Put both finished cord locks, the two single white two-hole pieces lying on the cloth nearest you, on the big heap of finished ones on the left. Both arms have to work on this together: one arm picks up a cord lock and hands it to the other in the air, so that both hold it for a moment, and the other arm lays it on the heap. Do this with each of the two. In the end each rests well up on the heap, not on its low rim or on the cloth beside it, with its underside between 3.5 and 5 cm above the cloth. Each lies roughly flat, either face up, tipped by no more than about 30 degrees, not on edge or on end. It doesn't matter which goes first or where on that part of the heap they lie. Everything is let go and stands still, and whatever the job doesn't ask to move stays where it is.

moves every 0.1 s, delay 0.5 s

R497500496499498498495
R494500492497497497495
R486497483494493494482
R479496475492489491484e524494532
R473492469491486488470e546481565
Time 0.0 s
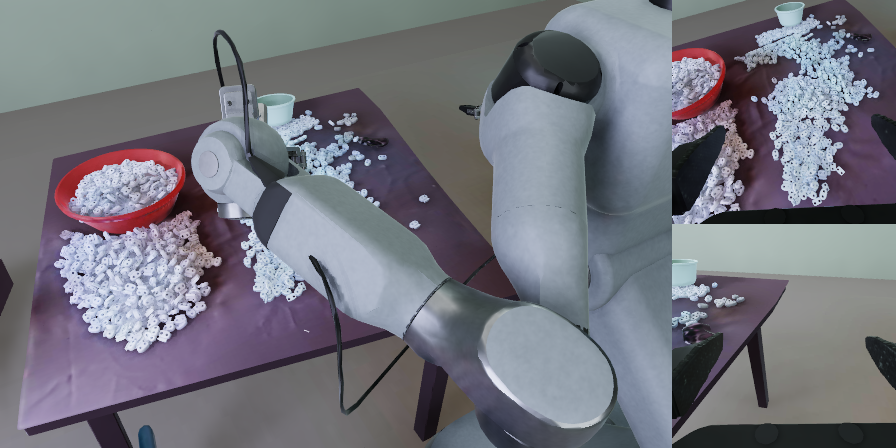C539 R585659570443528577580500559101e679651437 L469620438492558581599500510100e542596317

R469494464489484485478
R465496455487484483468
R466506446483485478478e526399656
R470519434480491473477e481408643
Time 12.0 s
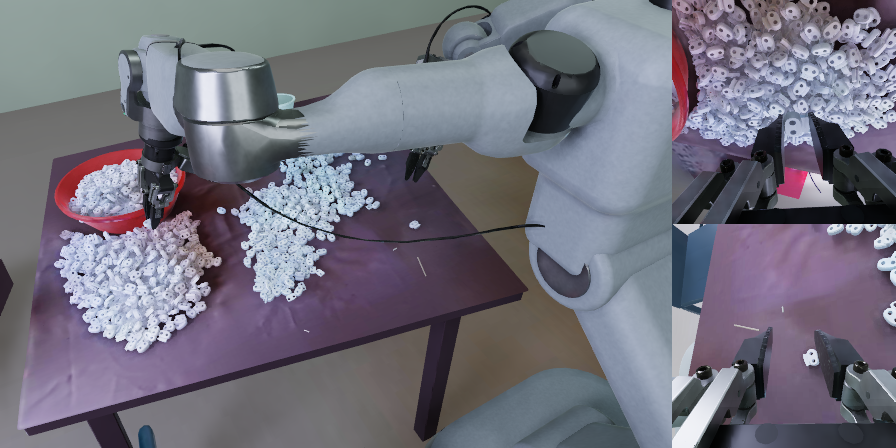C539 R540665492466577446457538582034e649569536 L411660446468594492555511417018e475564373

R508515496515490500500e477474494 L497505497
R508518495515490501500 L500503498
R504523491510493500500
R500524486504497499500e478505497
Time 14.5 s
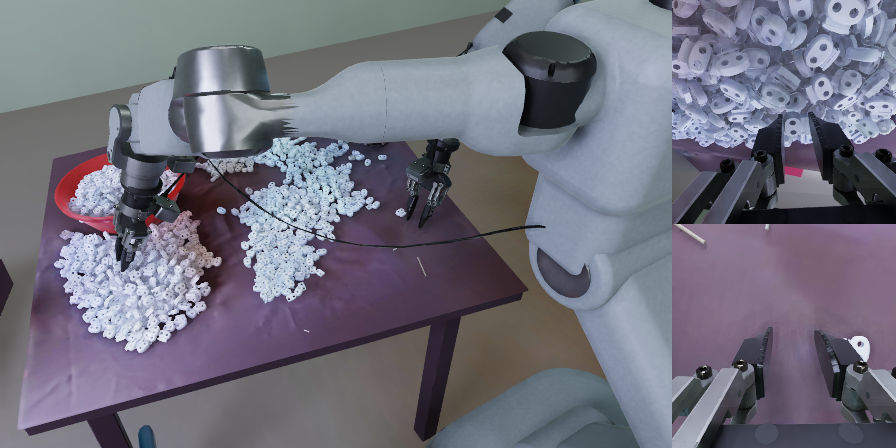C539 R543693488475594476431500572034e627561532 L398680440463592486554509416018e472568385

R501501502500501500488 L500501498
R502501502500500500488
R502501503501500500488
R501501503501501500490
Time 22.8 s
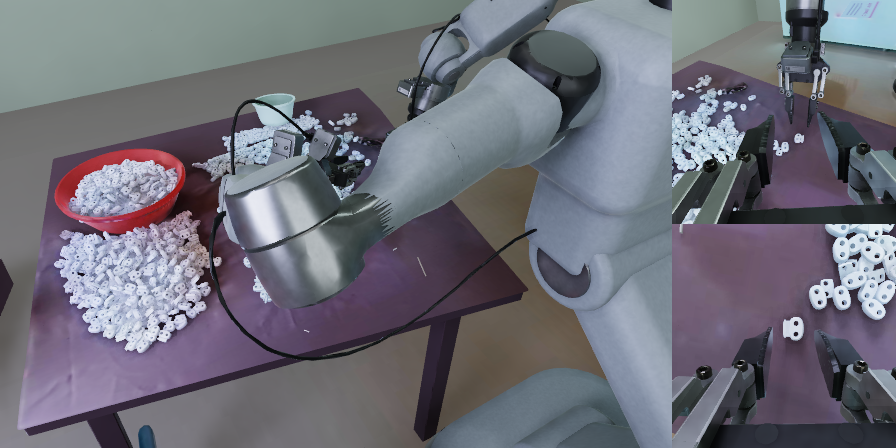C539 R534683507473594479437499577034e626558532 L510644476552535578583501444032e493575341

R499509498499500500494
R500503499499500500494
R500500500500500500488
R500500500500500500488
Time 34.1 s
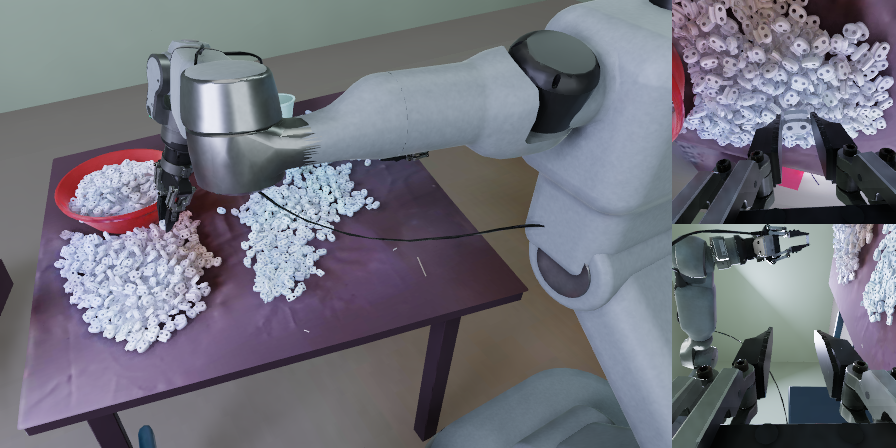C539 R523646489420500440500600500034e655590533 L417661446462592490555514418021e476565370

Re495494502 L497507498
Re496494501 L499504498
hold
hold
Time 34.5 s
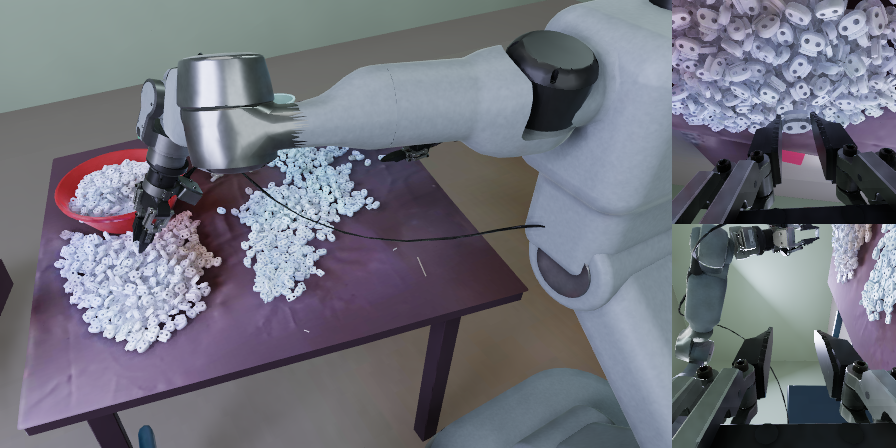C539 R523646489420500440500600500034e654589534 L407670441457589485554512417021e474565376

hold
hold
hold
hold
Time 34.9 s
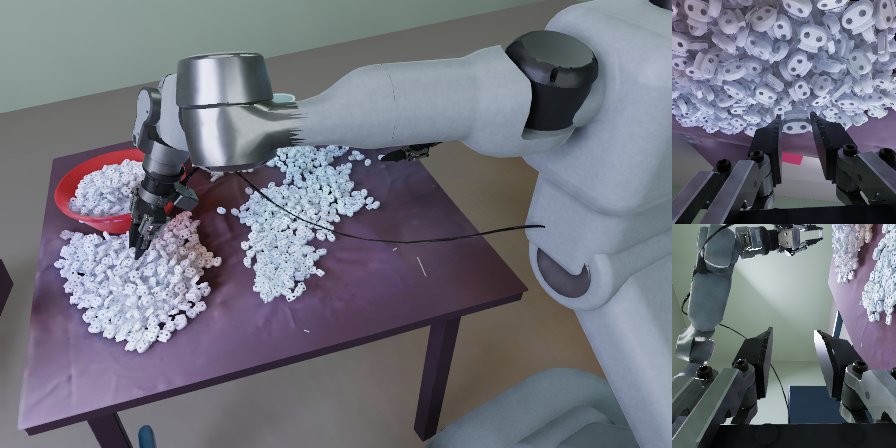C539 R523646489420500440500600500034e653588534 L406671441457589485554512417021e474566377

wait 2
L499505500
L498510500
L497518497
L495523496
L496521496
L496515496
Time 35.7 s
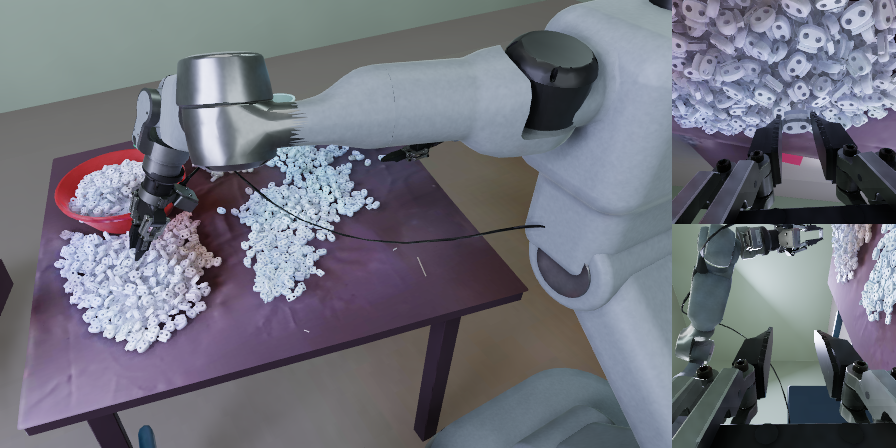C539 R523646489420500440500600500034e653588534 L406672441457589485554512417021e474566378

L497509498
L498506498
L500502499500500500514
L500501499500500500513
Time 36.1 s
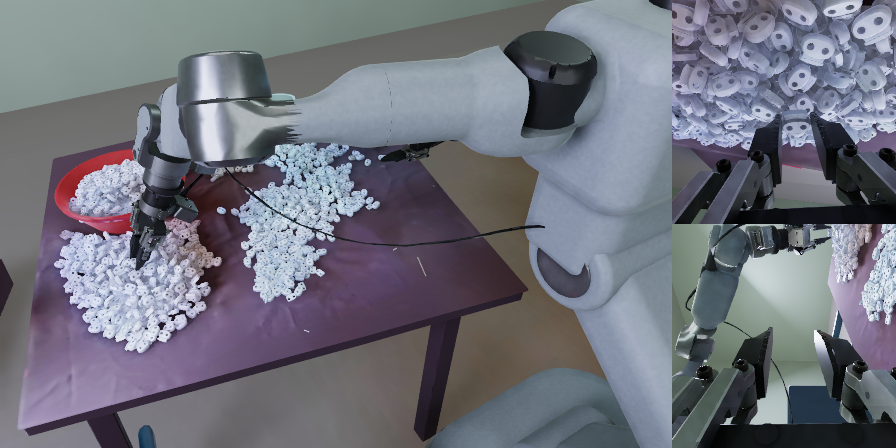C539 R523646489420500440500600500034e653588534 L405680440457589485554512416021e473567380

L500500499500500500510
hold
hold
hold
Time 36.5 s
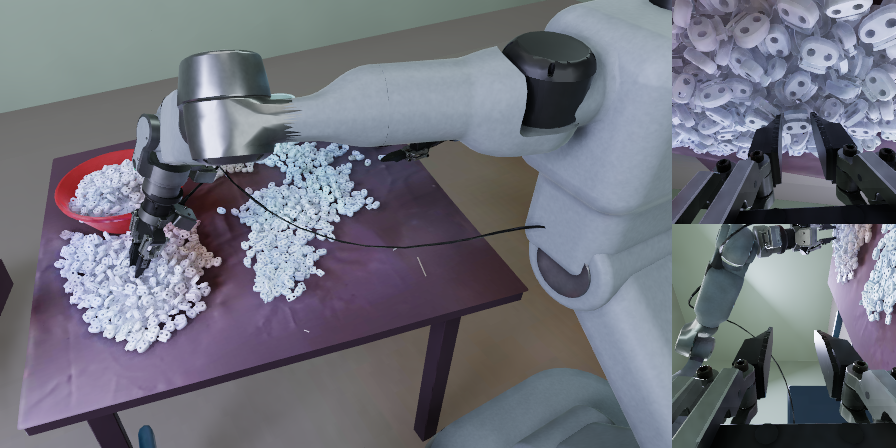C539 R523646489420500440500600500034e653588534 L404682440457589485554512417023e473568382

hold
hold
hold
hold
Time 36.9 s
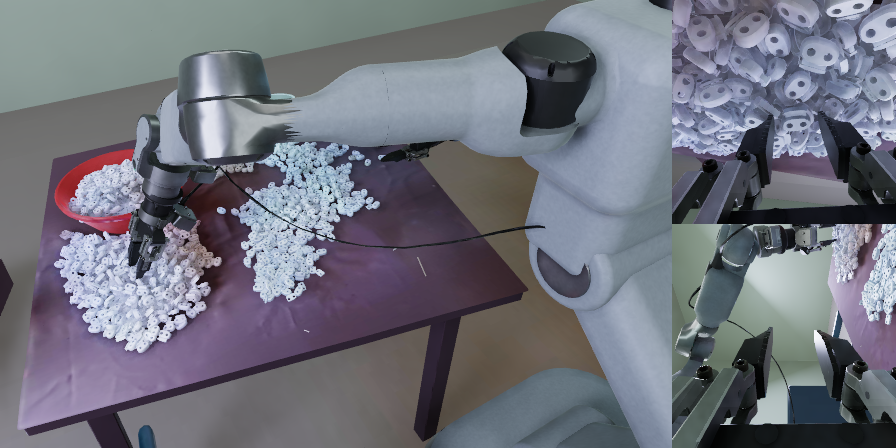C539 R523646489420500440500600500034e653588534 L404682440457589485554512417033e473567381

hold
L502495501
L503489502
L506476504
L509465505
L509463508
L509465509
L506474508
L504483506
L501491504
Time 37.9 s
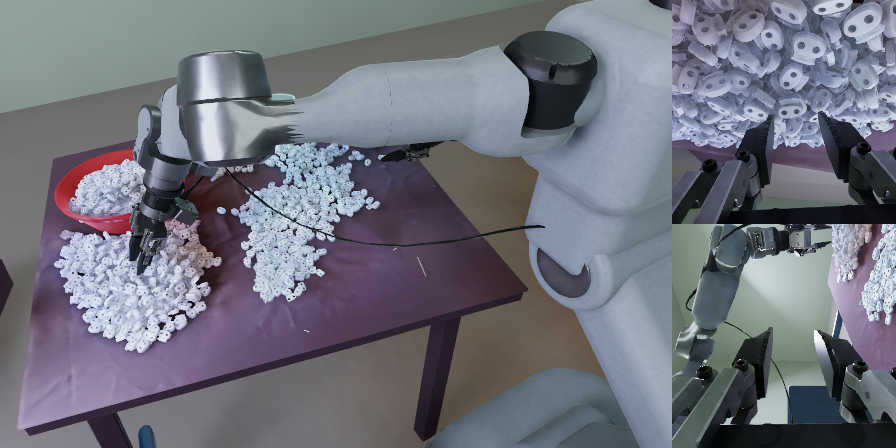C539 R523646489420500440500600500034e653588534 L407674439458589484554510416033e473566379

L500495503
L499497502
L499498502
L499498502
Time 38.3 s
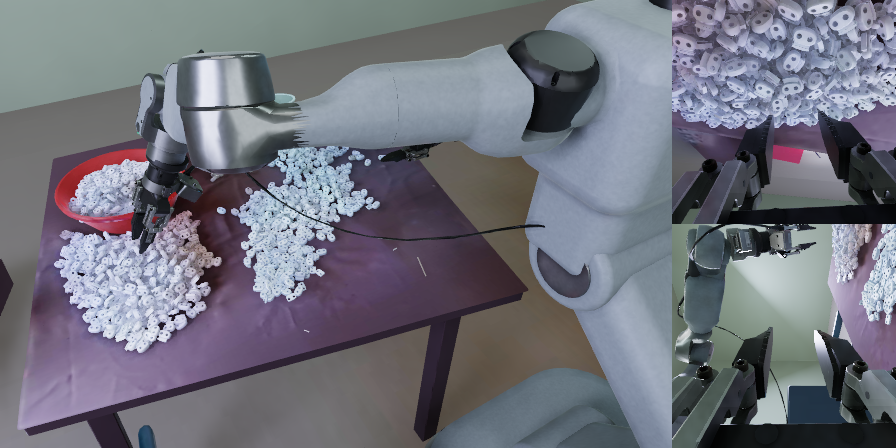C539 R523646489420500440500600500034e653588534 L410665441458589485554511416033e475564375

L499498502
L499498502
hold
hold
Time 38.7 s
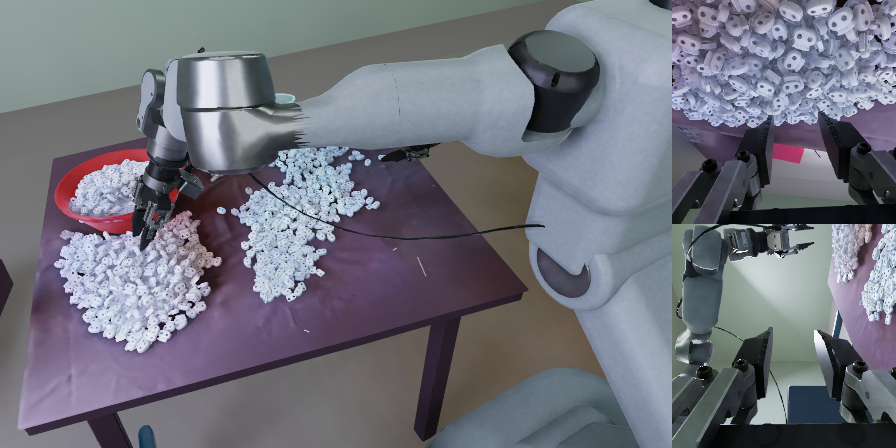C539 R523646489420500440500600500034e653588534 L410664441458589485554511416033e475564374

hold
hold
hold
hold
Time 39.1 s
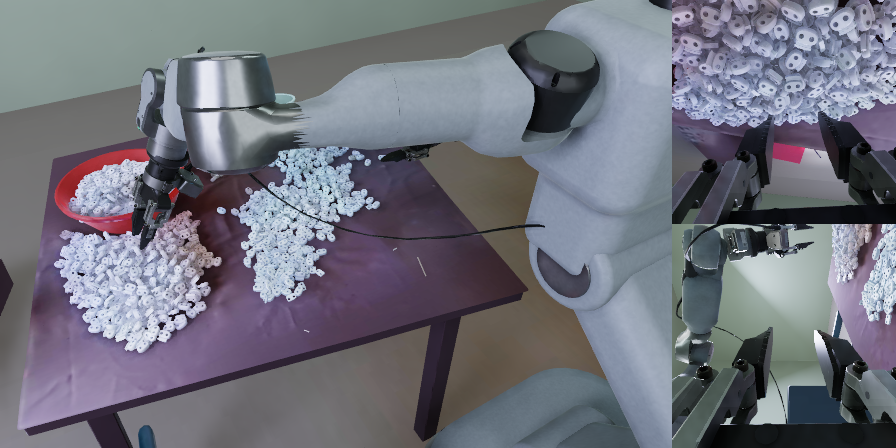C539 R523646489420500440500600500034e653588534 L410664442458589485554511416033e475564374

hold
hold
hold
hold
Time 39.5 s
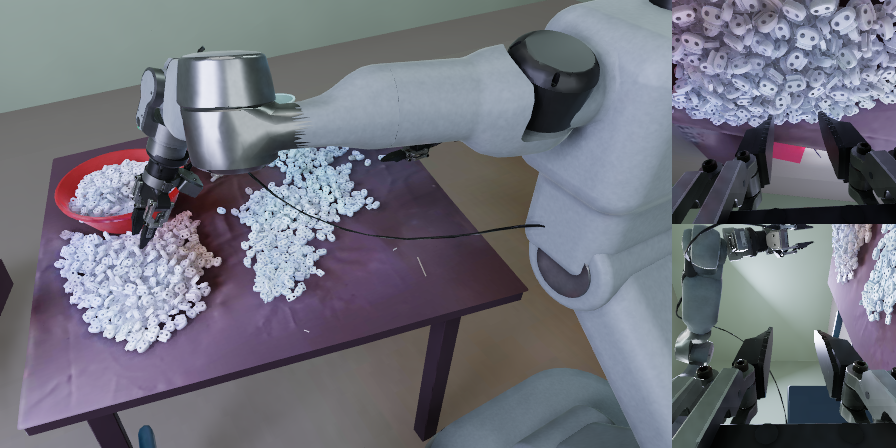C539 R523646489420500440500600500034e653588534 L409664442458589485554512416033e475564374

hold
hold
hold
hold
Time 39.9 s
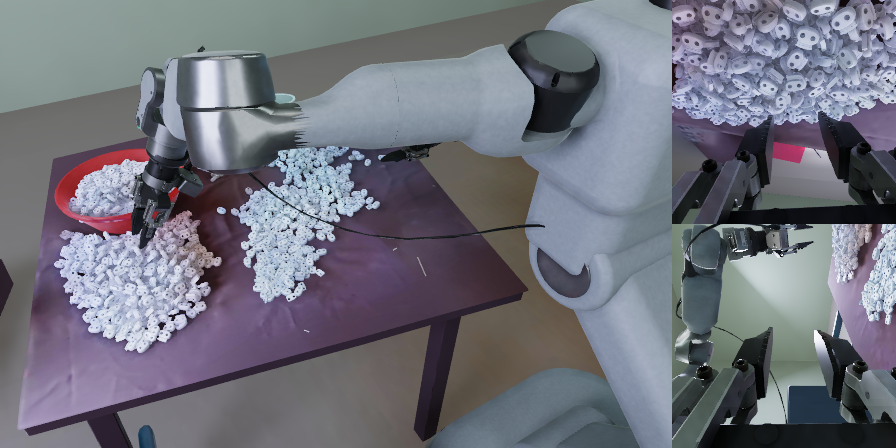C539 R523646489420500440500600500034e653588534 L409664442458589485554512416033e475564374

done
